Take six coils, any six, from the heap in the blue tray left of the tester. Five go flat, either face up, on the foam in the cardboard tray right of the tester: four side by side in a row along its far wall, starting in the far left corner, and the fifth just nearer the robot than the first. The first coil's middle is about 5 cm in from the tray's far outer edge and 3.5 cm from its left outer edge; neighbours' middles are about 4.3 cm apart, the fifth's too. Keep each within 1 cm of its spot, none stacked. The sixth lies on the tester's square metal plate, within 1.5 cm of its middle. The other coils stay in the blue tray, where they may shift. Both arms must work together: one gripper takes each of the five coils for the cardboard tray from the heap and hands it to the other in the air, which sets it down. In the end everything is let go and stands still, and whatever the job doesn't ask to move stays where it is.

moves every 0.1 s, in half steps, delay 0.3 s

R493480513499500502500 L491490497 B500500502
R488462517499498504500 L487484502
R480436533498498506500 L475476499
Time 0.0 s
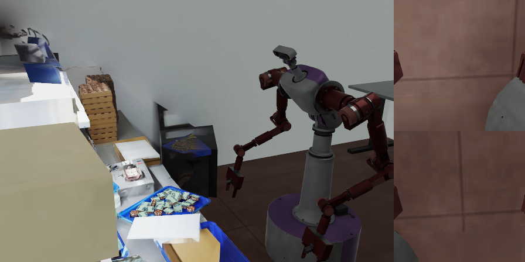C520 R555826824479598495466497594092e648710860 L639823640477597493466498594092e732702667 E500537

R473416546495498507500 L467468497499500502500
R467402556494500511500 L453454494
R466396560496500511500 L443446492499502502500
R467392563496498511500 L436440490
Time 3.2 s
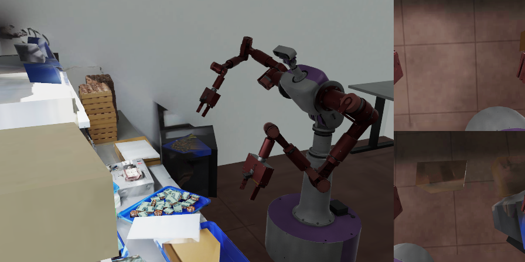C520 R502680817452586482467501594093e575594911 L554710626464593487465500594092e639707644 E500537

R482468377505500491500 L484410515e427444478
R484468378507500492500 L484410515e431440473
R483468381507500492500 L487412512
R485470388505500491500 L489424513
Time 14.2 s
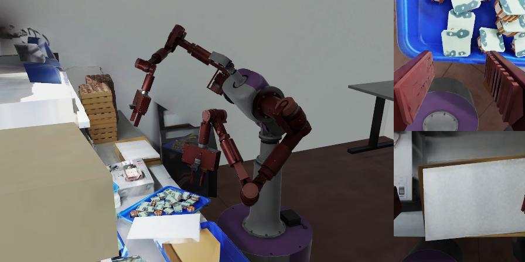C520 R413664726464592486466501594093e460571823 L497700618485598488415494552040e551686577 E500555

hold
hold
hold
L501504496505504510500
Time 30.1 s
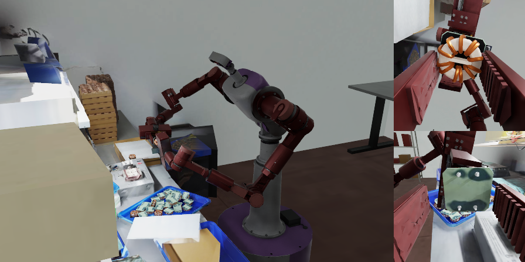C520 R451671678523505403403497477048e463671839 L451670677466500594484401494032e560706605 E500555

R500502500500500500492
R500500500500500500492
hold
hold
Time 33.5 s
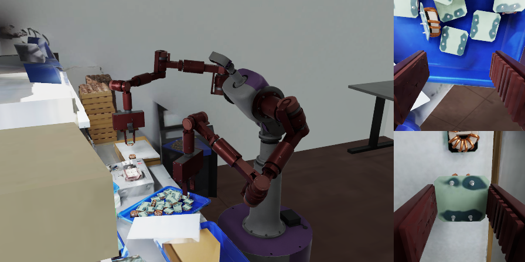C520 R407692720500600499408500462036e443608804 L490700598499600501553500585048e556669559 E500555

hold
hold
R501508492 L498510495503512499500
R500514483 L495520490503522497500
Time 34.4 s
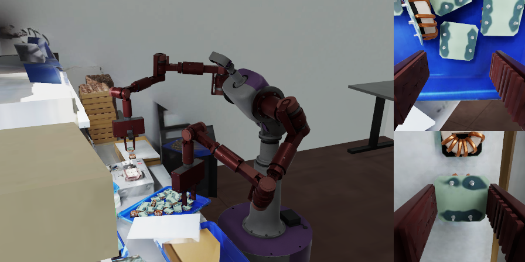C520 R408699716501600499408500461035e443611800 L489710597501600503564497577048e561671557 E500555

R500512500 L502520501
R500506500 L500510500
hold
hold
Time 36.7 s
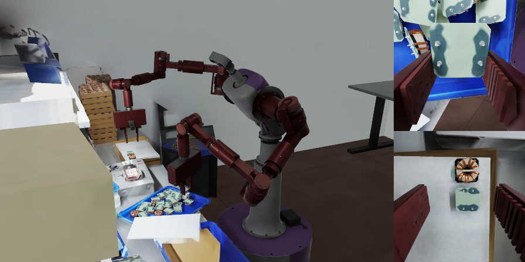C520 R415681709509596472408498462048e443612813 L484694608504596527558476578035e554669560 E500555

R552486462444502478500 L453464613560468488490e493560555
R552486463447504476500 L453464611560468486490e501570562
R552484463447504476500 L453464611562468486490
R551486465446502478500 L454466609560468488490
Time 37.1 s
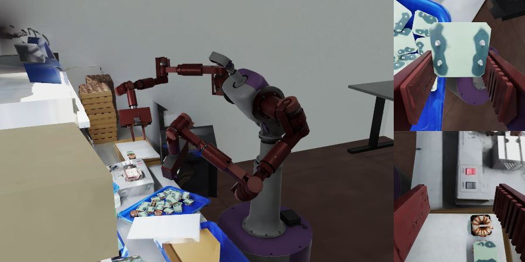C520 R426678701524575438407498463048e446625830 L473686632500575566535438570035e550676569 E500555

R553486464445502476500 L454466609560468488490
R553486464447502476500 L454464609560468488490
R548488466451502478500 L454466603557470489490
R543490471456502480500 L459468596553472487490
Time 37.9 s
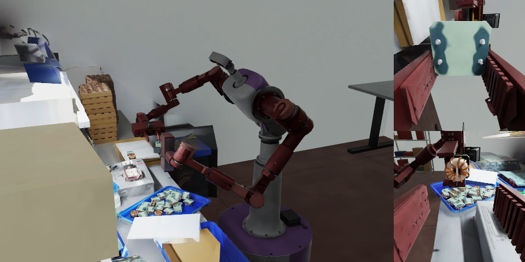C520 R446672686534506406406500466048e459665840 L454671674469505595501400506035e559704599 E500555

Re505508498
Re505510498
hold
hold
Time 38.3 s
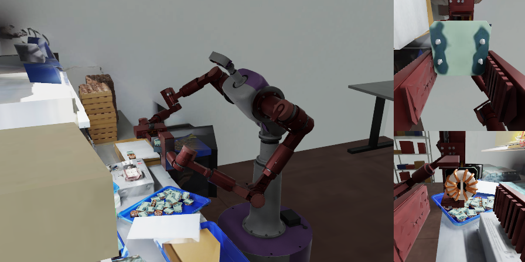C520 R447671685533500406406501467048e462670838 L453671678466500594500400500035e562707607 E500555

hold
R504502484
R509502469
R514500467
R511502470e502520471
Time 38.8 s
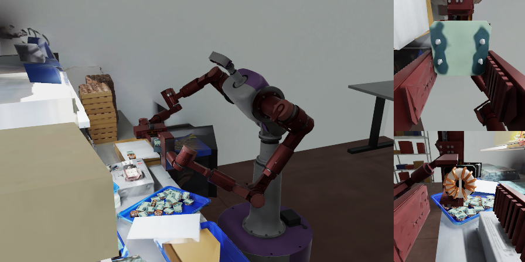C520 R448670684533500406406500467048e462672837 L453671678466500594500400500035e562707607 E500555

R510500474e505520474
R510500474
R505500485498500499477
R501500496498500499477
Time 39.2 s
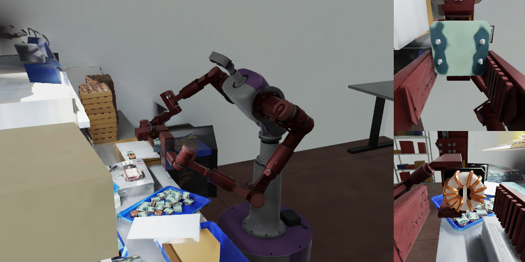C520 R450671678534500406406500466048e462674832 L453671678466500594500400500035e562707607 E500555

R500500500500500500491
R500500500500500500493
R500500500500500500493
R500500500500500500493
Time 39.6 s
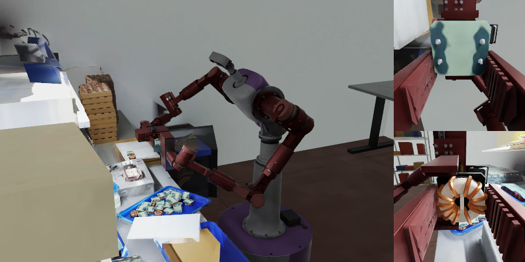C520 R450671676533499406406501467033e462675830 L453671678466500594500400500035e562707607 E500555

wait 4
L500500500500500500514
L500500500500500500510
hold
hold
hold
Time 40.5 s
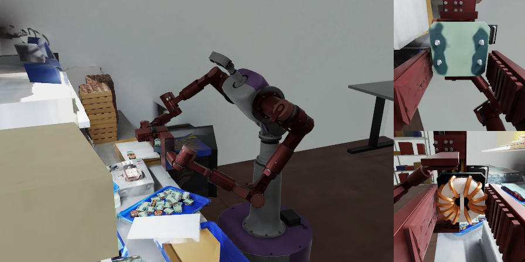C520 R450671676533499406406501467033e462675830 L453671678466500594500400500046e562707607 E500555

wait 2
R495500515 L507500481
R489500530 L514500460
R473506552513500505490 L528510434479508505500
R459510566526500510490 L542520419460516511500
R443512569540500519490 L543524416446520514500
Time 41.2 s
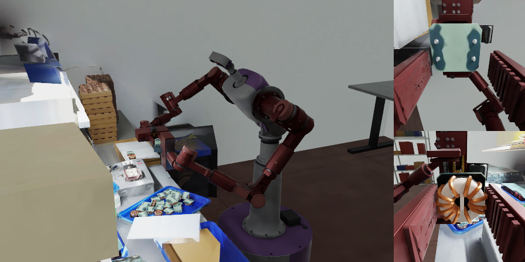C520 R449672680533502406406501467033e460670834 L455671672468502595500400503045e561705601 E500555

R439516563551498523490 L543528422440524514500
R438514560555498524490 L543526422437524516500
R437516558553498525490 L543526422439524516500
R437514558553498525490 L544528420439526516500e474442448
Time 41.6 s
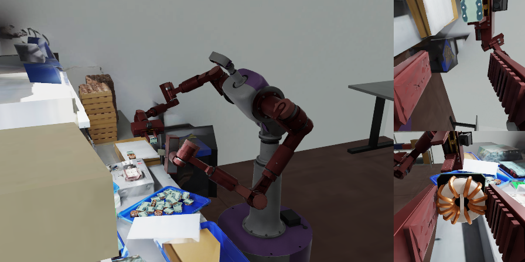C520 R440674692533529410406501466033e456656840 L464675658479531593511407534045e558698587 E500555

R438512559555498524490 L544528420437524516500e478446456
R438512559555498524490 L543526422437524516500
R439512557553498523490 L544526420437524516500
R439514559554498522490 L544526418437524516500
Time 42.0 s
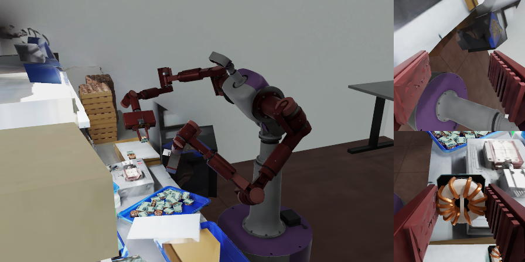C520 R427679705526567431407500464033e449635837 L474682642489569572531434568045e553685574 E500555

R440512559556498522490 L542526419437526516500
R441514558555498524490e488428426 L542526419437526516500
R439516557553498523490e492436421 L544526420437524516500
R454536545543498517490 L538546431448520513500
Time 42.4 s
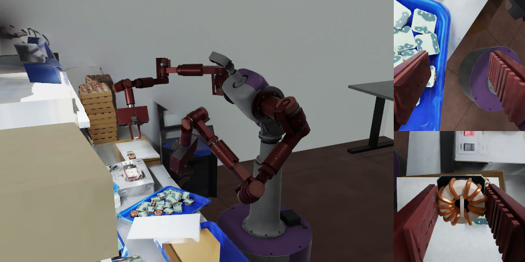C520 R414683718514592465407500462033e445619826 L483688625490593535552475582045e553676566 E500555

R464556534534498512490 L532566439455518512500
R482550515517498506490 L518562468475508506500
R497544501 L507554492494502500500e530530506
R502522501 L502530501e514524509
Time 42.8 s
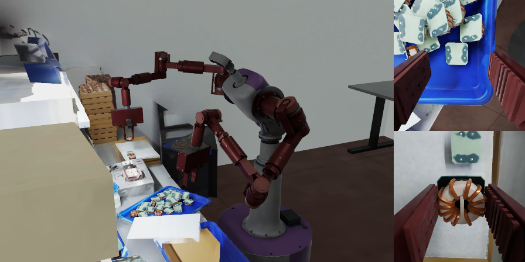C520 R404690728501600497408499462033e443611813 L491698610482598498565514574045e558673561 E500555

R500504500 L502508501
hold
hold
hold
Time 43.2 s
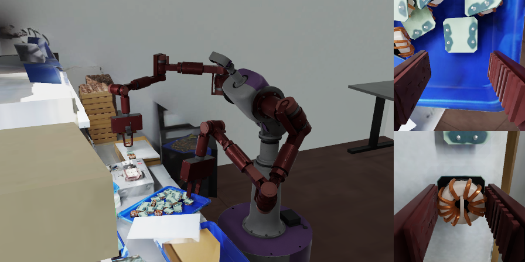C520 R403697729501600500408501461033e443613810 L493705608482598494566516574045e563676560 E500555

R500506494 L495502502503498492500
R500512487 L490504503506496483500
R501520485 L485508505510494474500
R502526484 L485512505513492469500
R502524490 L492526505508496484500
R499522496 L497540503
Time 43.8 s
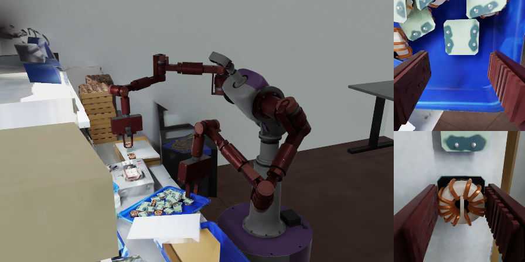C520 R404698727500600500408500460033e442614808 L491706608494600498565506576045e560676562 E500555

R500516500 L501536503
R500512500 L500526500
R500510500 L500520500
R500508500 L502516501
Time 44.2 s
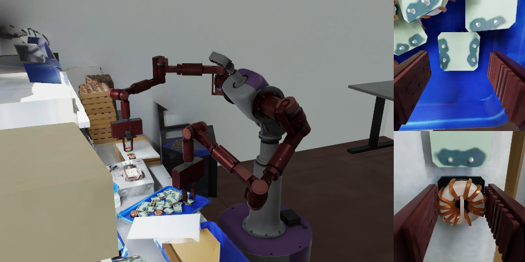C520 R404703725500600499408500460033e442616807 L489712610501600502564498577045e556677564 E500555

R500504500 L500510500
hold
hold
hold
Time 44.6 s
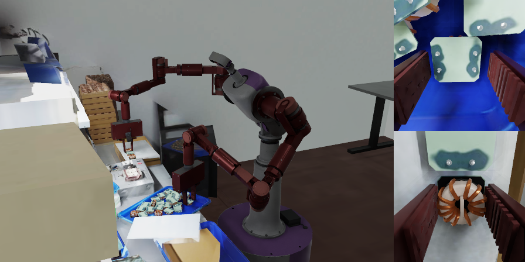C520 R404704725501600499408500460033e442617807 L489715610501600502564498577045e557678565 E500555

R500500500500500500516 L500500500501500498482
R500500500500500500516 L500500500501500498482
R500500500500500500507 L500498500500500500492
L501500498500500500492
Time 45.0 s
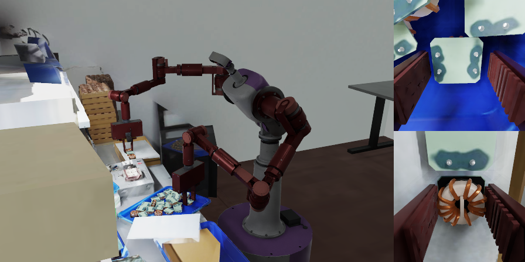C520 R404704725501600499408500460042e442617807 L489715610501600503564497577036e558678565 E500555

L500500500500500500492
hold
R500484500 L500484500
R500468500 L500468500
R503448499498500499500 L499450502
R501428496496500499500 L499436504502498501490
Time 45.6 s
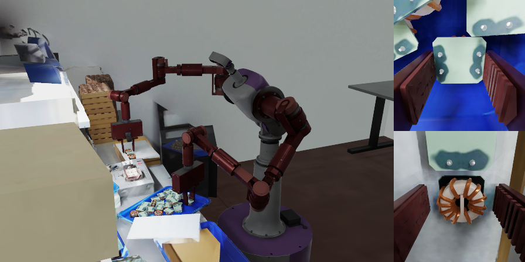C520 R404704725501600499408500460048e442616807 L490715609502600502564497577035e557677564 E500555

R523424477476500491500 L482422532520488497490
R545424459457502484500 L466410558539480493490
R552446455450502480500 L454428579551474493490e463488519
R553470453448502479500 L451452588557472491490e482508521
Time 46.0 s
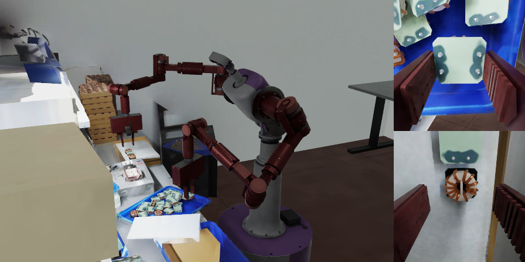C520 R406691723503600493408500460048e443614811 L489702611503600508560492580035e552674565 E500555

R556480450444502478500 L450460590561470490490
R558482451445504476500 L450464592561470490490
R558484451447504477500 L452466591559470489490
R558484451446502478500 L452466591561470490490
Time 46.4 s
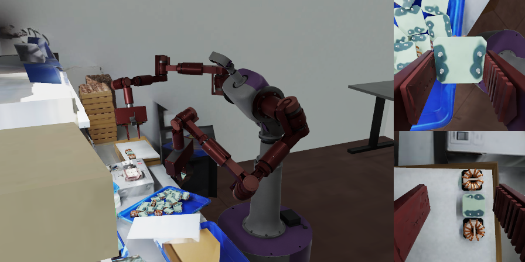C520 R417681712517587455408498462048e445621827 L478689629503588548541455579035e547675570 E500555

R558484451447502477500 L450466590561470490490
R558482451445502476500 L451466589559470489490
R558482451445502476500 L450464590559470489490e528576582
R558484451447504477500e535600510 L451466589561470490490e535578598
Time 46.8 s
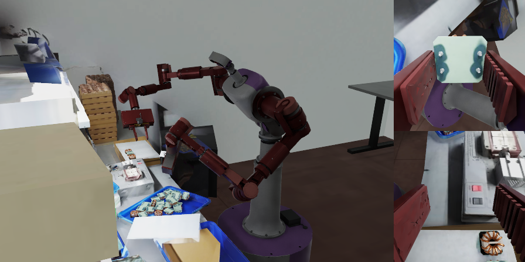C520 R432676699530554421407498464048e451640839 L466680651491554584518418554035e549688583 E500555

R554486456451502478500e535598498 L454468586558472491490
R548488460457502478500 L457470578555472490490
R536492471468502482500 L469478557539480493490
R524494481478500490500 L481488540525488494490
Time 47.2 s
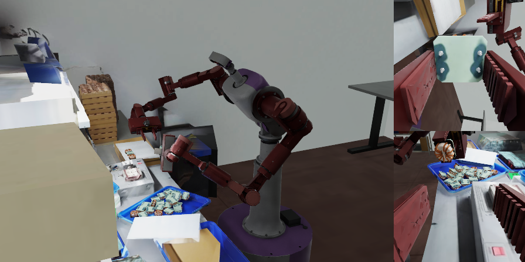C520 R443672689534515407406498466048e457659841 L455673669473515595504401517035e555701598 E500555

R512498490489500494500 L491492520514494497490
R505500498e508520495
Re505512498
hold
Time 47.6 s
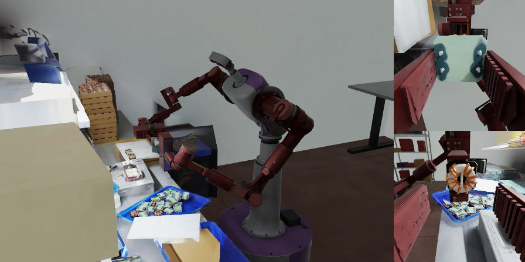C520 R447671685534500406406500466048e462670839 L451671676466500594499400500035e560707609 E500555

hold
hold
R506500483
R513500469
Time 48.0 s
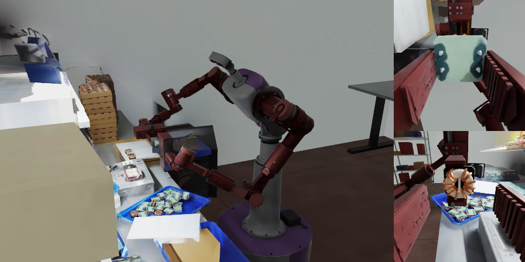C520 R447671686533499406406501467048e462672837 L452671676466500594499400500035e560708610 E500555

R517500466
R515500469
R512500472
R509500474
R505500485500500500477e502512484
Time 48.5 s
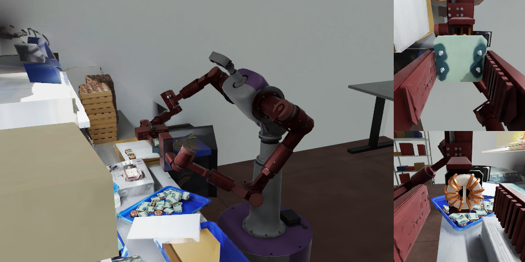C520 R450670679533499406406501467048e462674833 L451671676466500594499400500035e560708610 E500555

R499500496502500501477e505510493
R498498499500500500491
R500500500500500500493
R500500500500500500493
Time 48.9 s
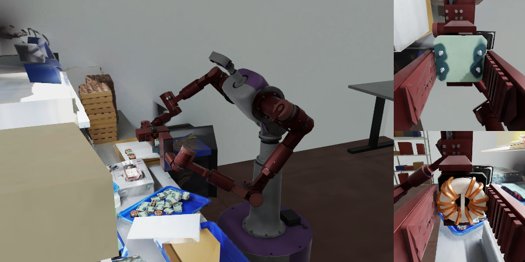C520 R451670676533500406406501467033e462675831 L452670676466500594499400499035e560708610 E500555

R500500500499500502493
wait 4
L500500500500500500514
L500500500500500500514
L500500500500500500505
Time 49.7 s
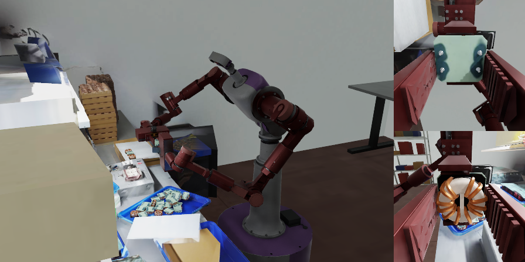C520 R451670676533500406406501467033e462675831 L452671676466500594499400499039e560708610 E500555

hold
hold
hold
R493500519 L506500483
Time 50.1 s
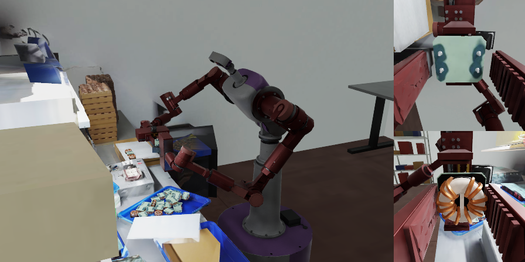C520 R451671676533500406406500467033e462674833 L452670676466499594499400499048e561707608 E500555

R486500538 L512500466
R465506562517500506490 L520508439484500496500
R446514580536500513490 L523516413467502492500
R427514584549500522490 L521518401450502491500
R427520580557498525490 L518524398442502490500
R421516582561498526490 L518524396438504488500
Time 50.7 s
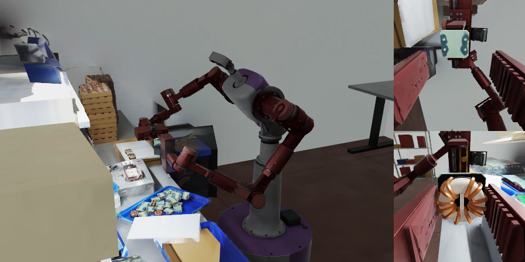C520 R443673690533518408406501466033e458662839 L456672662467516593495401515048e559702597 E500555

R421516582561498526490 L516522395436504488500
R422516580560498528490 L516522397436502488500
R423514579561498526490 L516520395436502488500e461426450
R425512579561498526490 L518520396438504488500e462430463
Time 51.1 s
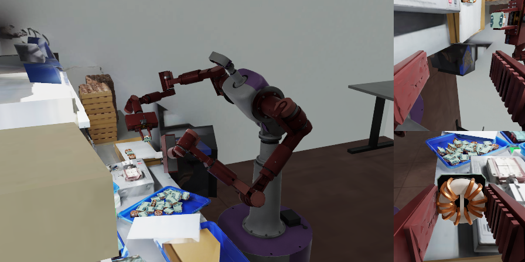C520 R429677705529557423406500465033e452640841 L460678644473553580489415552048e554691581 E500555

R424514581561498526490e480410442 L518520398439504487500
R424514581561498526490e483418434 L518522396439502487500
R425514579561498524490 L518522396438502488500
R436534566552498521504 L516542414448502490500
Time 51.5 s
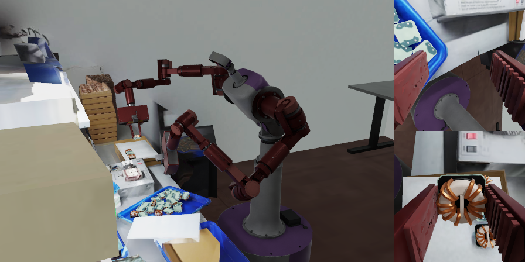C520 R414682723516589458407499463033e447622833 L464683622482586548484449585048e547676571 E500555

R448554556545498518500 L511562434461502490500
R472556530524500509490 L506560466480502495500
R494548504506500502490 L503546492
R500526500500500500504 L503524499
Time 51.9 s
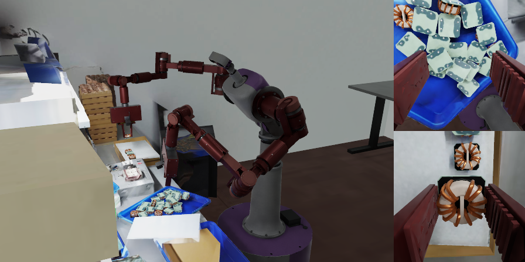C520 R400690738501600496408499462033e444613821 L466692604489599512483486598048e544668566 E500555

R500508500500500500490 L500508500
R500500500500500500493
R500500500500500500494
R500500500500500500493
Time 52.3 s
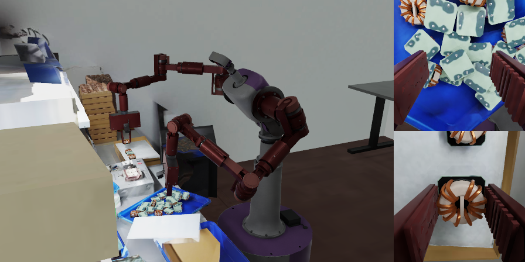C520 R399696739501600500408501461033e443614818 L467698603490599510483488598048e546670566 E500555

R500508494 L501514496499498491500
R501518485 L500530494496498482500
R501528485 L499542497498500487500
R500532489 L499546504
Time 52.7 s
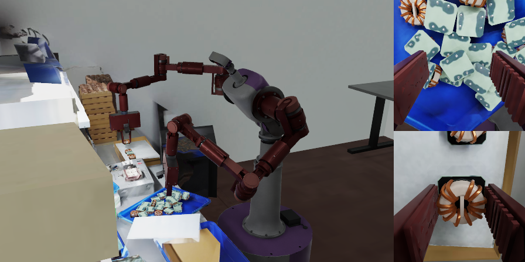C520 R399697739501600500408500461033e443615817 L467700602492599510482489598048e546670566 E500555

R499526496 L501538504
R501518498 L501528503
R500512500 L499522502
R500512500 L499518502
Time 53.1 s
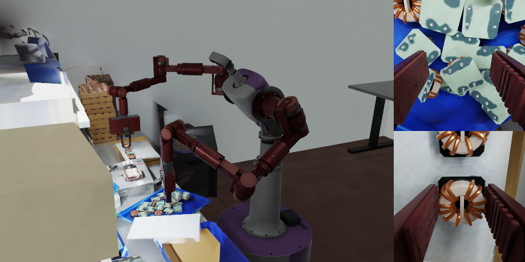C520 R399702736501600499408500461033e443617815 L467708603498600509482491598048e545671568 E500555

R500506500 L500510500
hold
hold
hold
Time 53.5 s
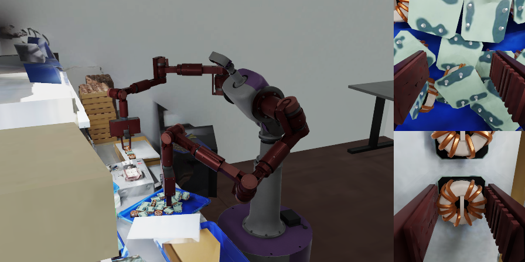C520 R399704736501600499408500461033e443618815 L467711603498600509482490598048e546673568 E500555

L502500501498490499500
L504498501498482499500
L506498500500468500500
L508500501500456500500
L511500500500454500500
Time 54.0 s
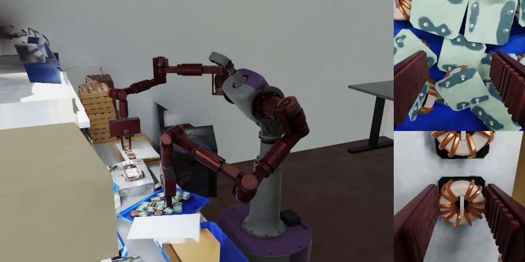C520 R399704736501600499408500461033e443618815 L467711602498600508475492596048e547673569 E500555

L511500500500454500500
L508500501500464500500
L506500502500476500500
R500500500500500500516 L502500501500490500479
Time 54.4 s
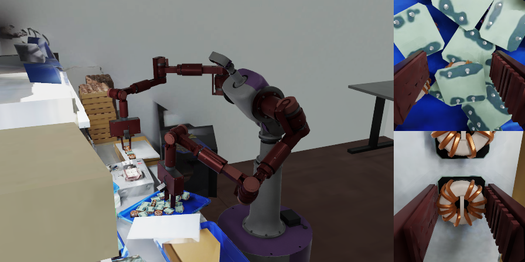C520 R399704736501600499408500461033e443618815 L469712602495600507441492580048e549676569 E500555

R500500500500500500516 L500500500500498500479
R500500500500500500506 L500500500500500500492
L500500500500500500492
L500500500500500500492
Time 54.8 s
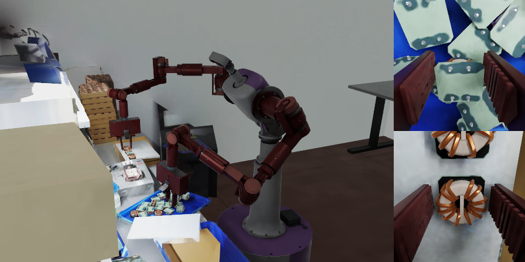C520 R399704736501600499408500461048e443618815 L470712602495600506435492575036e549677570 E500555

hold
R500480500 L500484500
R500460500 L500468500
R506434494494500498500 L499448502e479486505
R510414489491500497500 L499436504502500501490e475480504
R535418462468502488500 L486422540519504511490
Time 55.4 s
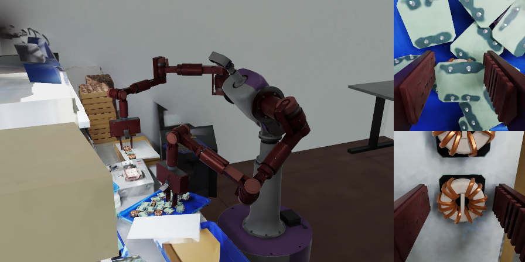C520 R399702737500600500408500461048e443617816 L470709601495600506435493575036e548676570 E500555

R559432436447502481500 L477412570535508521490
R568456431441502476500 L470430595547512528490
R571474428441502476500 L466452611556512533490
R568480429441502476500 L467464616558512534490
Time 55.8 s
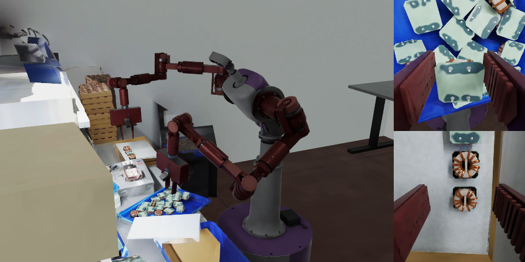C520 R406684727508597477408499461048e444616823 L468693609488597519437478575036e546676572 E500555

R569484432441502474500 L469468616556512533490
R572482430439504474500 L469468616558512534490
R573480428439502474500e527582542 L469468616559514532490e528578587
R572482430441502474500e529590525 L469468616559514532490e523572602
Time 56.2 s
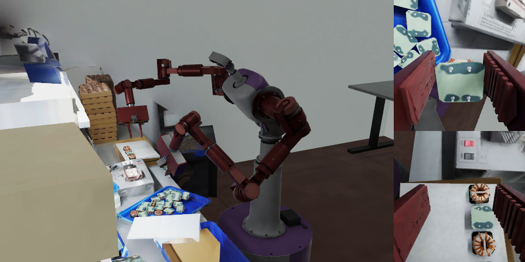C520 R421679712524574438407499463048e448629837 L460683633469575558456434561035e550687580 E500555

R572480430439504474500 L468466618559512532490
R567484437445502476500 L472468607554512528490
R565486438449502475500 L474470601552512527490
R549488452462502482500 L481476576539508521490
